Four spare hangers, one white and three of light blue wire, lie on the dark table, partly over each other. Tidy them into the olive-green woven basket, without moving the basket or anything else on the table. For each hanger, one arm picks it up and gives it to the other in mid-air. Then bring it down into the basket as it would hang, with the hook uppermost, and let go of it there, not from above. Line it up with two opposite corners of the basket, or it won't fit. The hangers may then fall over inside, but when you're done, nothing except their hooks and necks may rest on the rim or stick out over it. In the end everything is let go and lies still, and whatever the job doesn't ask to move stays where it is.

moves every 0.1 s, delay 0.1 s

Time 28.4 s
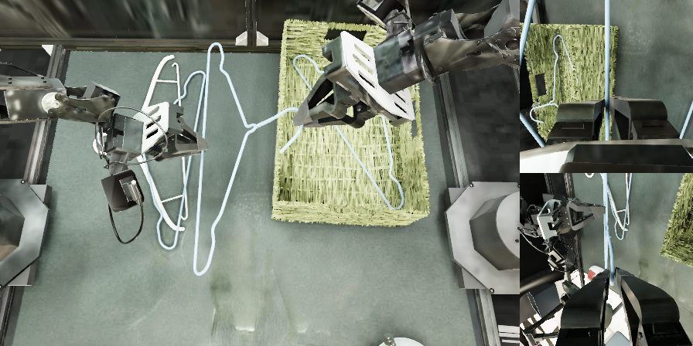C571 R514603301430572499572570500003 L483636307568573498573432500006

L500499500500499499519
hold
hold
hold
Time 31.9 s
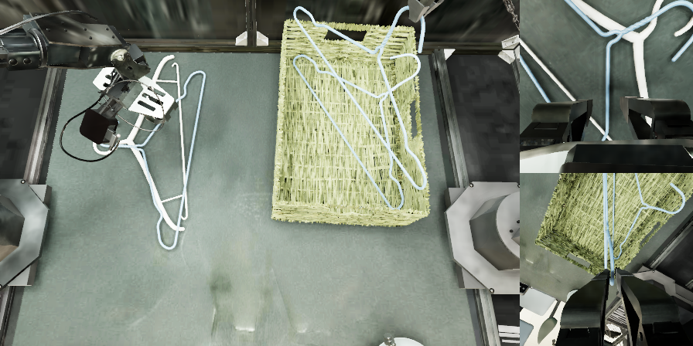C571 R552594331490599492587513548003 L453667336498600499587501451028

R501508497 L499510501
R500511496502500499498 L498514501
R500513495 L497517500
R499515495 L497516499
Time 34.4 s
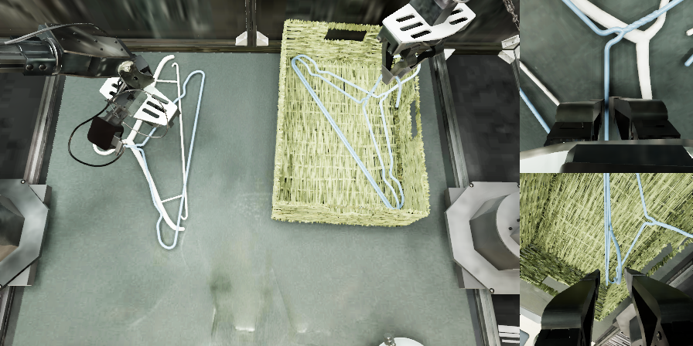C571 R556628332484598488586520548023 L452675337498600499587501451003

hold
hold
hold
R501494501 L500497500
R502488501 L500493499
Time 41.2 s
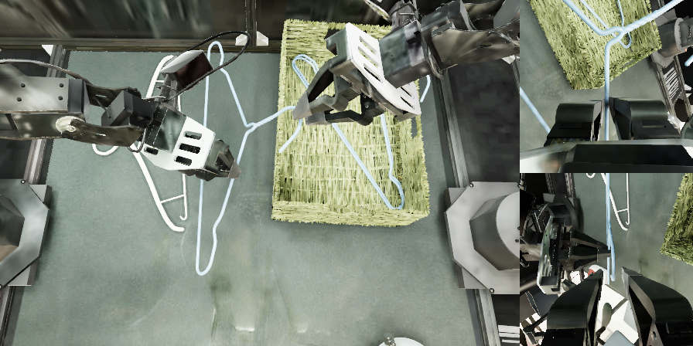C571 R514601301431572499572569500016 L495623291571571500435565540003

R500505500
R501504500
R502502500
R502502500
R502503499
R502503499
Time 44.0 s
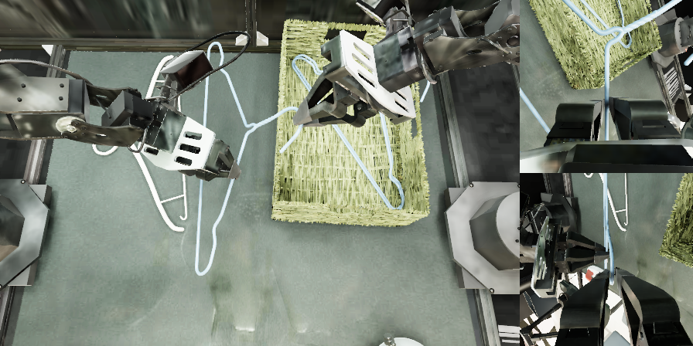C571 R514603301431573499573569501003 L495623291571571500435565540003

hold
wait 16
L500500500500500500526
L501500500499500500526
L500501500500500500518
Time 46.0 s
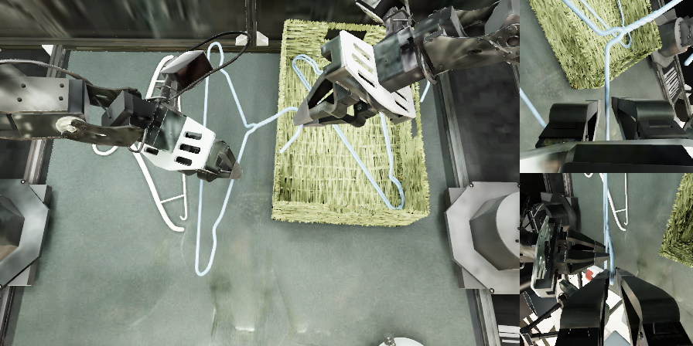C571 R514603300431573499573569501003 L495623291571571500435565540025

hold
hold
hold
hold
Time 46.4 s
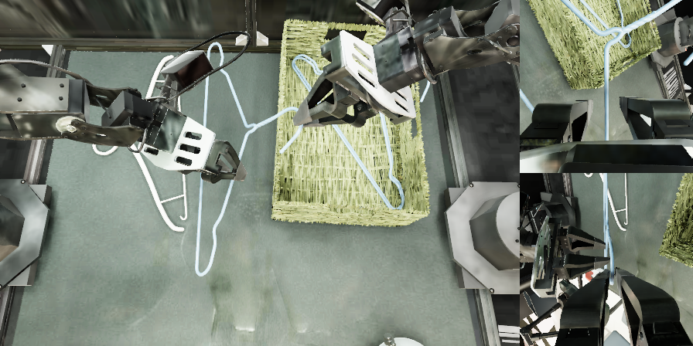C571 R514603300431573499573569501003 L495623291571571500435565541028

R500499501 L496497501
R501499501 L493493500
R508496508500498496498 L486494503498498503500
R515492515500495493498 L479495508497495504500
R527485528501492488498 L472505517496490508500
R535481536501489485498 L467515525495487510500
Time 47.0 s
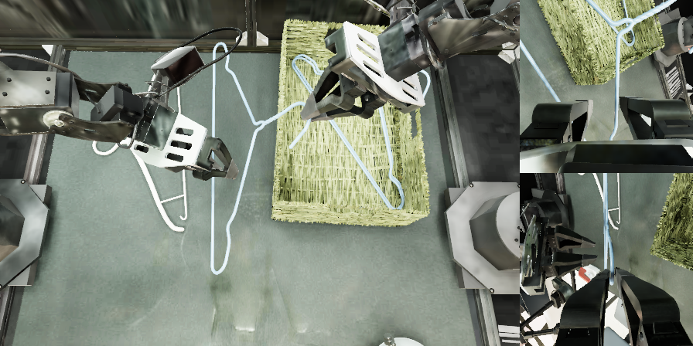C571 R518602303436577496577564505003 L491622292568573501432563537028

R543480542502486480498 L462531531493483515500
R547479543503483478498 L460541535491480518500
R550484541505482476498 L456547535490477519505
R550488537506482476498 L453551533489476520505
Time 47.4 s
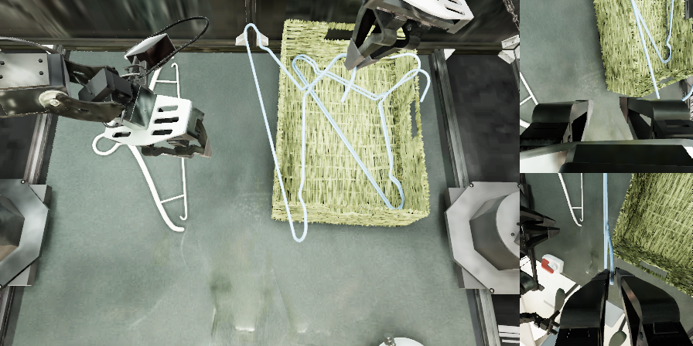C571 R533596318458590488587543523003 L480630302555583507417554516029

R545492530506484479498 L449551530489476521505
R540495525507486481498 L446549528489475522500
R530497517506490486498 L442547524489474522500
R521498511504494490498 L439545521490474522500
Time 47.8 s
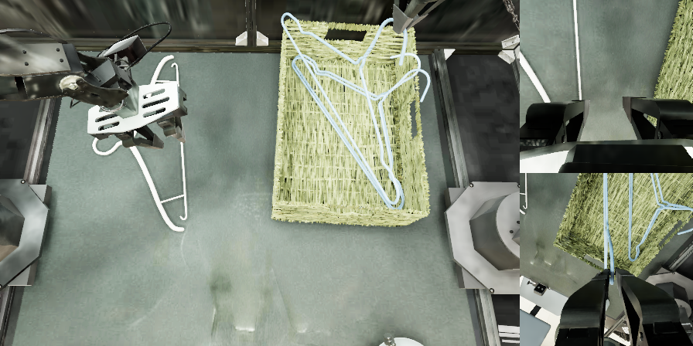C571 R549594329487599490587516546003 L462647314529595509407530479034

R511498506502497495498 L442543515490476521500
R505498503 L446542511491478519500
R503498501 L455538506493483515500
R502498500 L464533503494486512500
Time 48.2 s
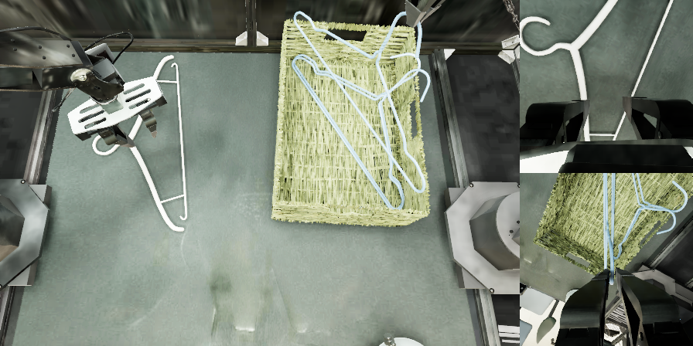C571 R551595330491599491587512549003 L448658319510599505411511455034

R502498500 L476526499496492508500
R501498500 L484521497497495505500
R501498500 L490514496498498504500
R501498500 L491509496498498503500
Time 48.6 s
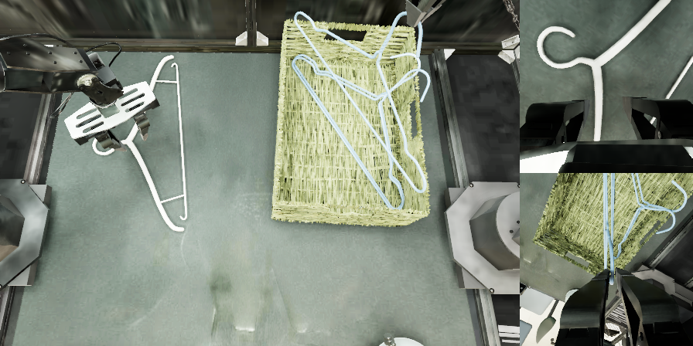C571 R551594330491599492587512549003 L443666321503600503415504448034

R501498500 L491506496498498503500
L492505496498498503500
L492505496498498503500
L492504497499498502500
L493504497
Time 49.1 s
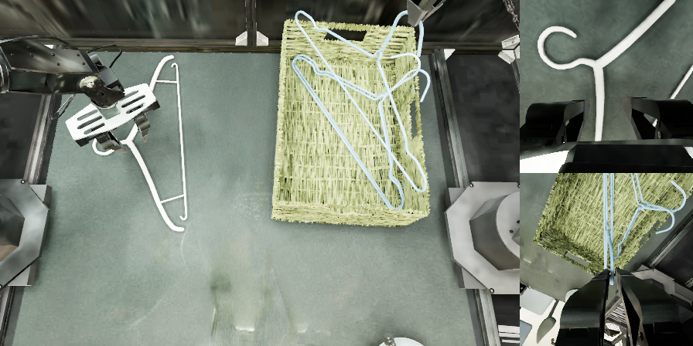C571 R552594330491599492587512548003 L442667320501600502415502447034

L495502498
L498500499
hold
hold
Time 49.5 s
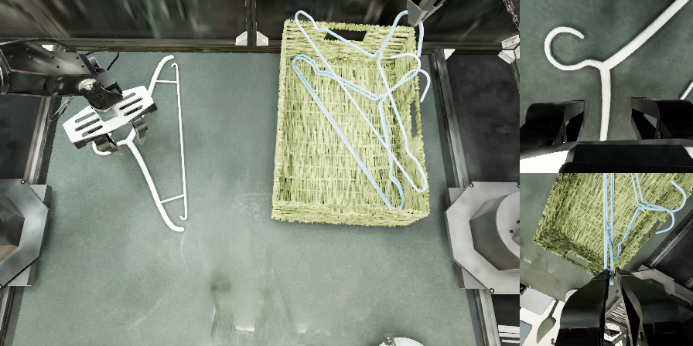C571 R552594330491599492587512548003 L441668320500600502416501446034

R500501499 L499503501
R501503499 L499506501
R500508498501500499497 L499511503
R501514498 L498516502
R501518498 L499517501
R500521497 L499517500
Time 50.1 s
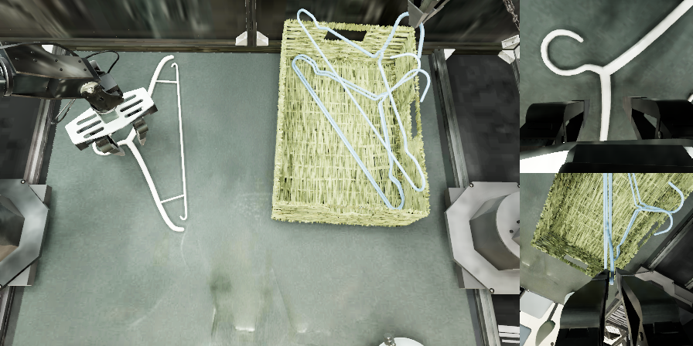C571 R552597331491599493587511548003 L440672321501600502416502445034

R500524498 L500513500
R500527498499499500498 L500510500
R502532499498499501498 L500507500
R503536500498499503498 L499506500
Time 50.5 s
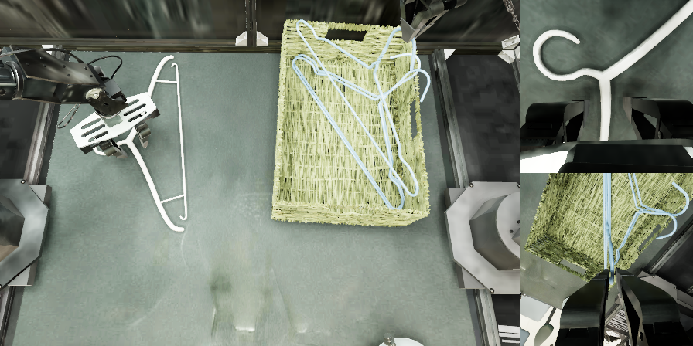C571 R553604330491599493587511548003 L440675321501600502416502445034

R504539501497499503497 L499504500
R505541502497500504498 L500502499
R504540501497500503497
R504538501497500503498
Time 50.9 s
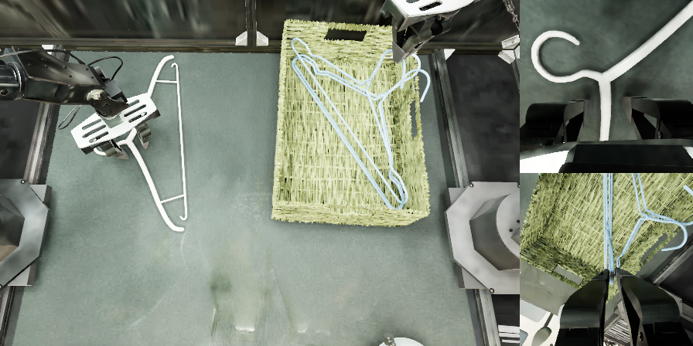C571 R554617331486599491586516549003 L440675321501600502416502445034

R503531499497500503498 L499502499
R503525499497501502498 L499502499
R502517498
R501513498
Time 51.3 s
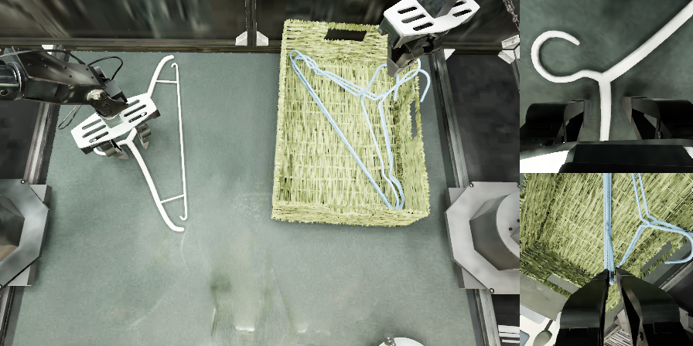C571 R555625332483598489586520548003 L440675321501600502416502445034

R501509497
R500506498 L499502499
R500505498
R500505498
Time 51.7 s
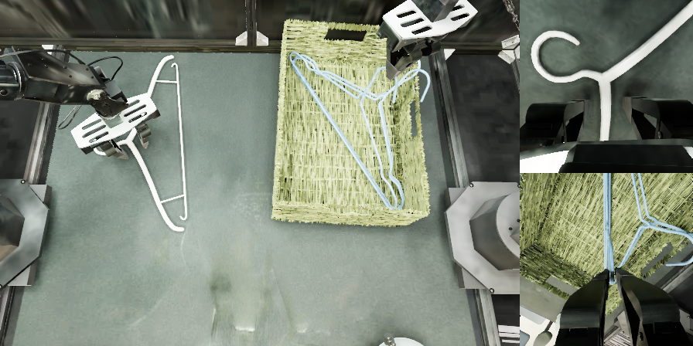C571 R555626331483598489586520548003 L440675321501600502416502445034

R500505498 L499502499
R500505498
R500504498
R500504499
R500503500
R500502499 L499502499
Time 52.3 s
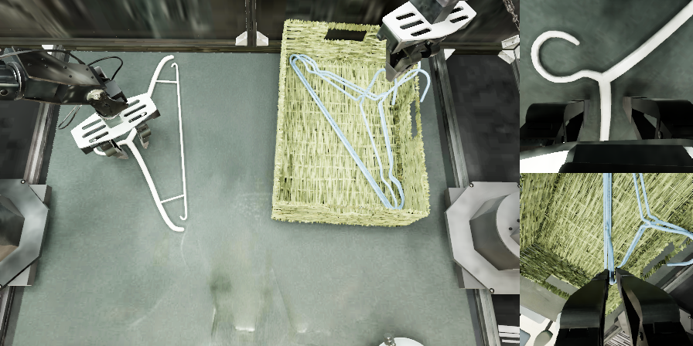C571 R555627331483598488586520548003 L440675321501600502416502445034

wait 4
L499502499
hold
R500500500500499501522 L500502499499501501466
R500500500500499500522 L499502499499501501466
R500500501500500500515 L499501499499501501480
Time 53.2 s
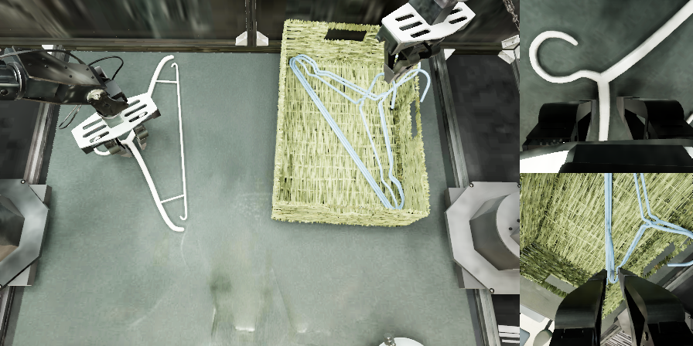C571 R555627331483598488585521548022 L440675321501600502416502446011

L499501499499501501490
L499501499499501501490
L499501499499501501490
hold
R501493501 L499497499
R503487502 L499494499
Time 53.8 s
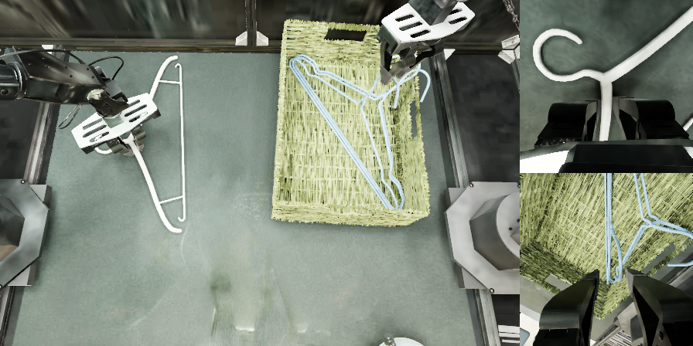C571 R556627331484598487585520548024 L440675321500600502416501446011

R502478502501501501516 L501483500500502500491
R501472502502501502516 L503473502501504500491
R498470501503502503509 L505462505502509500491
R495470499503503504500 L507456506502514501491
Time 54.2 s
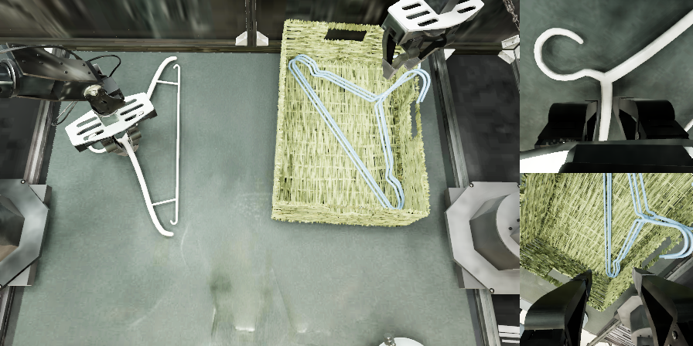C571 R556621331483598487586521547039 L438670320497600500414497450011

R490476496503504505500 L507457506502520502491
R486482493503505506500 L508459505502525503491
R483486490503504506500 L509463505503529504491
R483487489504504507500 L510464506503530505491
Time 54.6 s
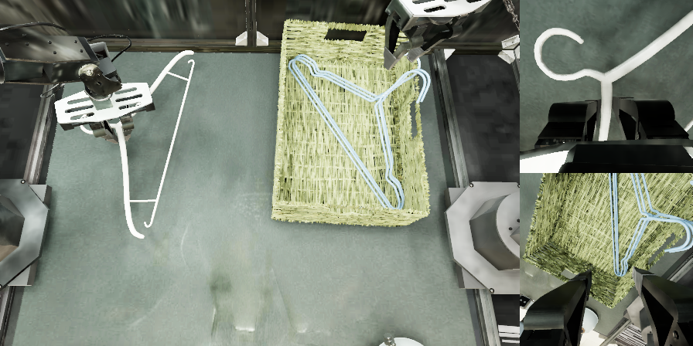C571 R553615330478597490588524541039 L438658321491600501403491476011

R484488489503504507500 L513465506504530504491
R484489488502505507500 L513466506505530504491
R485490488502504506500 L515467506506530503491
R485490487502504506500 L516467506506531503491
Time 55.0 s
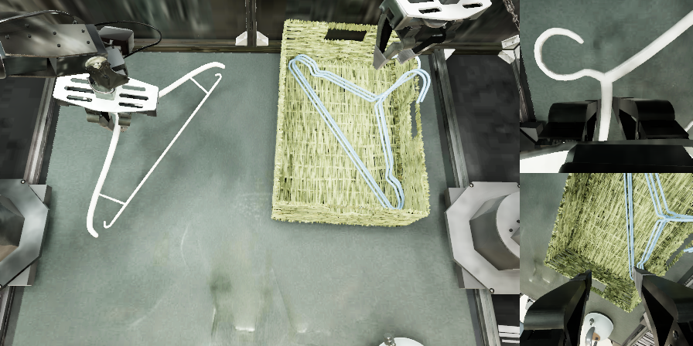C571 R548612327471596495589529536039 L440650323484598508402483512011

R485490487501504506500 L518467505506530502491
R486490486501504507500 L519467505507530502491
R487491486501504507500 L521468504508530501491
R486490486500504507500 L522469504508530500491
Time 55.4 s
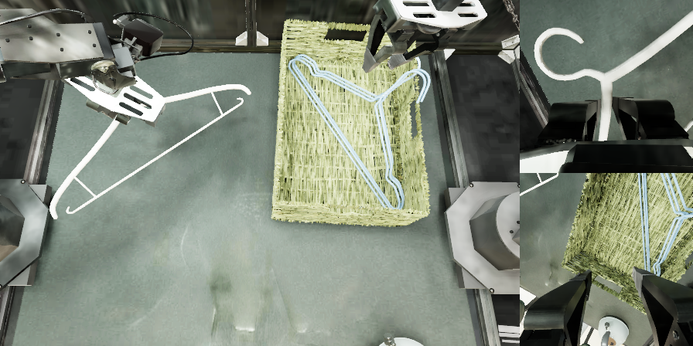C571 R543610324466594497589534532039 L443643324483597517412477542011

R487490486500504507500 L524469502508530499491
R487490485500504507500 L524469502508530499491
R487490485499504507500 L526470501509530498491
R487489485499503507500 L528471500509530497491
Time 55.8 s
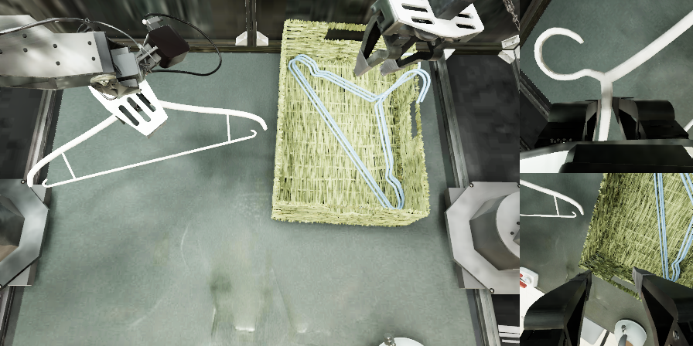C571 R539606320458591499588541525039 L449636325488594531438469572011

R488490485499503507500 L530470499509530496491
R488489484499504507500 L531471498509531495491
R488489484499504507500 L532471496509530494491
R489489484499503507500 L533472495508530494491
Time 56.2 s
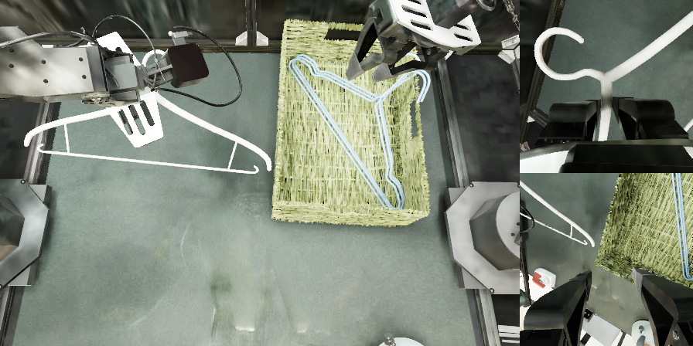C571 R535603316452588500586547520039 L456631325500592539465463586011

R489489484498503507500 L534474493508530493491
R490489484498503507500 L535473492508530492491
R490489484497503507500 L535474490507530491491
R490489484497503507500 L535477488507531492491
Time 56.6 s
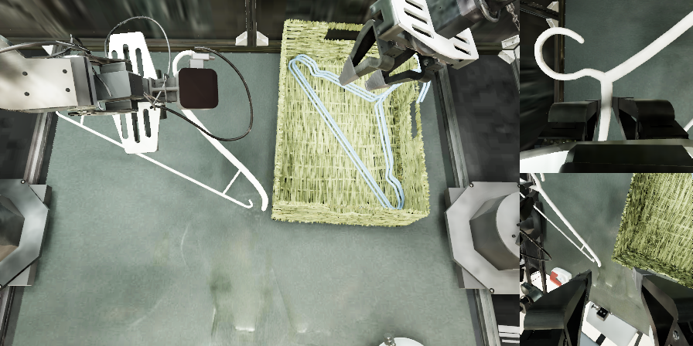C571 R531599311445583500583555513039 L467625324521588543501456590011

R491489484497503507500 L534478487506530491491
R491488483497503508500 L534480485505530491491
R492488483497503508500 L535481483504530491491
R492488484497503507500 L535481482504529490491
